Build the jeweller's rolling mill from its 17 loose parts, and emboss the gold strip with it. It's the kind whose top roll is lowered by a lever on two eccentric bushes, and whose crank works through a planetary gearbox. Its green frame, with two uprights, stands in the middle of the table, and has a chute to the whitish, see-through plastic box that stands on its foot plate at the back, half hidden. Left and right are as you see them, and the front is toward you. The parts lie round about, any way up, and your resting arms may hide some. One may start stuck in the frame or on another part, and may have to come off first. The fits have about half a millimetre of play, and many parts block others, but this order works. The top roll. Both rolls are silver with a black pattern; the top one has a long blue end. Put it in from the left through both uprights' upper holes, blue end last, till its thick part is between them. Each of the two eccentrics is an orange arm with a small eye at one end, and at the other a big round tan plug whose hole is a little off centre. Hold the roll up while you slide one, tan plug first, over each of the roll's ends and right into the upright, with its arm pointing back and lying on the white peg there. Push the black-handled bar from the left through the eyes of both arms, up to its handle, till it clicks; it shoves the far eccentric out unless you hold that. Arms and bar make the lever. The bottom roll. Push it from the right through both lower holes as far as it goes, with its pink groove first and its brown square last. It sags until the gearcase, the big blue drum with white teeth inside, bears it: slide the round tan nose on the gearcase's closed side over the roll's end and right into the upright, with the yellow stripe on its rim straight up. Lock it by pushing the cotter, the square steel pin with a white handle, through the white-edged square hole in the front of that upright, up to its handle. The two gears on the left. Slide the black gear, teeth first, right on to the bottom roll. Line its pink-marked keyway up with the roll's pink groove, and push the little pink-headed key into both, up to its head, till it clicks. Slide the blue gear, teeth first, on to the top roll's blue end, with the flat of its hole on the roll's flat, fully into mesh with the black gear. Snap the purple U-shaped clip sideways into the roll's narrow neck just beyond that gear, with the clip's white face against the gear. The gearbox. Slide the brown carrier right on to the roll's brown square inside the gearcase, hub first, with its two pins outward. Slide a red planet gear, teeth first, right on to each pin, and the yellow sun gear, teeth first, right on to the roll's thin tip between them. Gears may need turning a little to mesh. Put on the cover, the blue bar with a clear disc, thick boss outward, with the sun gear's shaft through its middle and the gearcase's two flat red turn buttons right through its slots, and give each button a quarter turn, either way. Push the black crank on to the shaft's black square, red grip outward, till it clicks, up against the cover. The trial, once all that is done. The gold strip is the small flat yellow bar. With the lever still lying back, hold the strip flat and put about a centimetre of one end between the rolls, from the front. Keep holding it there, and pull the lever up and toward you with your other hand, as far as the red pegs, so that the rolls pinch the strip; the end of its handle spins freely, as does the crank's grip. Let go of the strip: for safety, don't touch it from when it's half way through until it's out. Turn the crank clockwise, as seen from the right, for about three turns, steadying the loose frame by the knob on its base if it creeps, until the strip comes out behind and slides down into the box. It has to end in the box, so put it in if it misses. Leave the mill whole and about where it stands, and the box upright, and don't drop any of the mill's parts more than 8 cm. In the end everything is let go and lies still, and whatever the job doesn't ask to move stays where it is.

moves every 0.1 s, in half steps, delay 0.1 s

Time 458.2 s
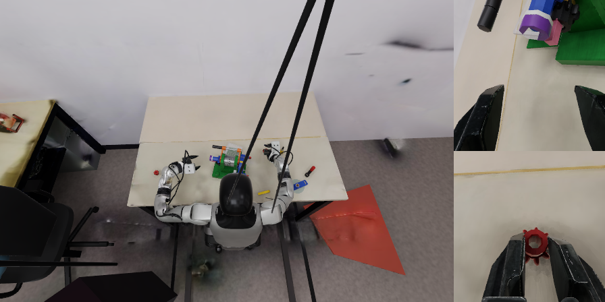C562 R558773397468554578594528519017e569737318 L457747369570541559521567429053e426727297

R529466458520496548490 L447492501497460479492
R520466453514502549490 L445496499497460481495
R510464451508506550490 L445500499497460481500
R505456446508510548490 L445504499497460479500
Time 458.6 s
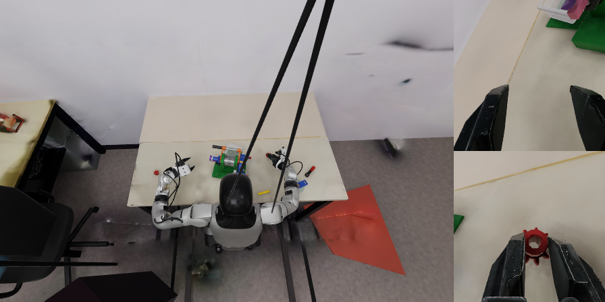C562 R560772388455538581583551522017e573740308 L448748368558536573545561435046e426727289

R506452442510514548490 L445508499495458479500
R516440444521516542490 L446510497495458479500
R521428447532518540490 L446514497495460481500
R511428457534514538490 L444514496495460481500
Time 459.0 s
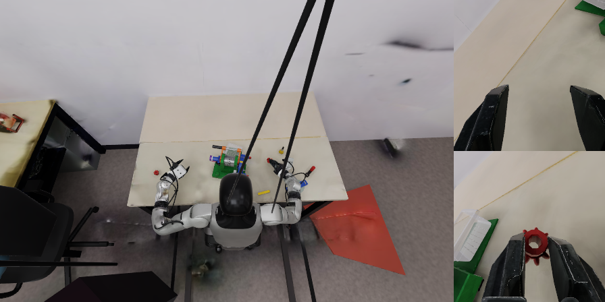C562 R560766377455521587569569520017e573745296 L439750368542532585567553448046e427728284

R496430465534510540490 L444518495493460481500
R468452474521500542490 L444520493493460481500
R449466479513494543490 L442520492493458481500
R433482487505488543490 L444520493493460481500
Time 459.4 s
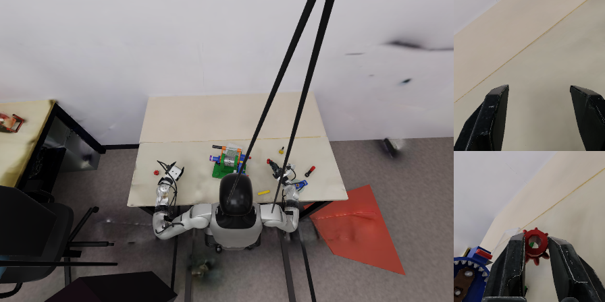C562 R554757373454497589551581529017e569749289 L430753367523531592583542465046e428730280

R423494487500486545490 L444520493493460481500
R449498491499490530490 L463514494494474487500
R448498493497488530490 L463516492494474487500
R438500495497484532490 L457520491492470486500
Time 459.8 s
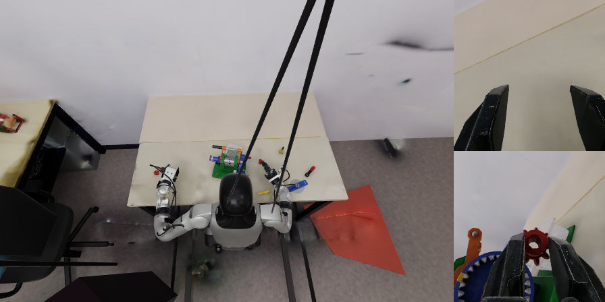C562 R543757372450487586532589532017e563752289 L422756367508532594592533481046e429731279

R446502495495488530490 L465516492494476489500
R444506495493488529490 L465518492494474489500
R436508497492484533490 L459522491494470485500e510518500
R444508496493486527490 L465520492496474487500
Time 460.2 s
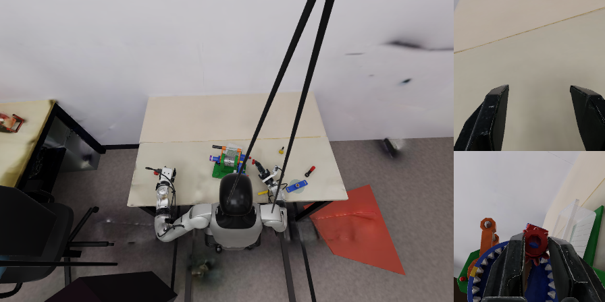C562 R531757372446480582512594531017e559754291 L416759366495535594597525496046e430733279

R472506495495492515490 L461522491494472487500
R491502494499498508490 L451528490492468486500
R497500495 L443536488493462483500
R499498496 L441538488491460480500
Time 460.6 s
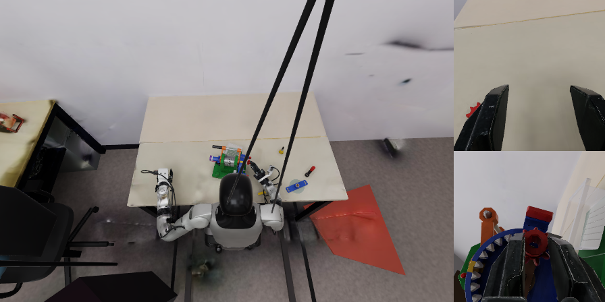C562 R528757372444478580506595530017e557755292 L410762365483537591598517511046e431736280

L445538487491462482500
R501500496 L452536486492466485500
L462532487494472487500
R501500496 L475520490495482493500
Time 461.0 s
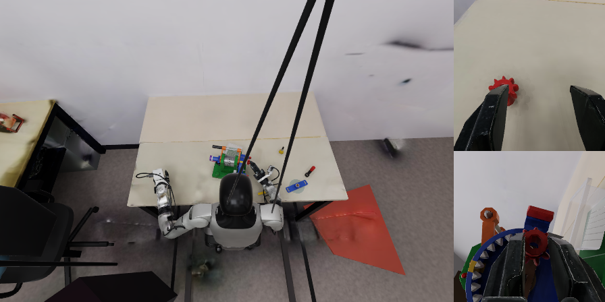C562 R528757372445478580506595530017e556755292 L401769364467544584594507533046e433738283

L479516492495486495500
L481516493495488495500
L481516495497488493500
L481516493497488493500
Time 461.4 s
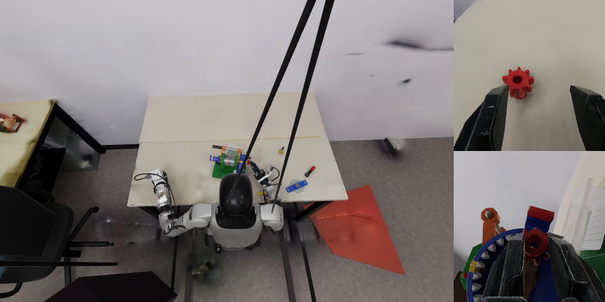C562 R528757372445477580505595530017e556755292 L399770363463546581592505540046e433739284

L483514493497488495500
L483514493497488495500
L485512493497490495500
L489510494496494497500
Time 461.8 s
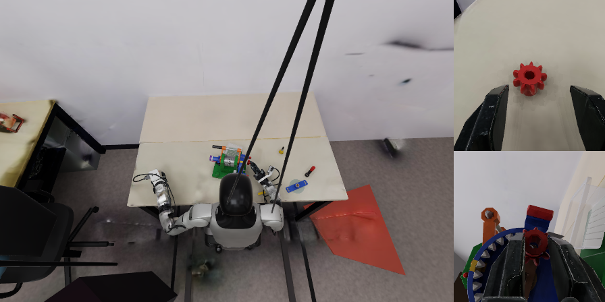C562 R528757371445477580504595530017e556755292 L396773363458548577588502547046e433740286

L495506495
L496502497
hold
hold
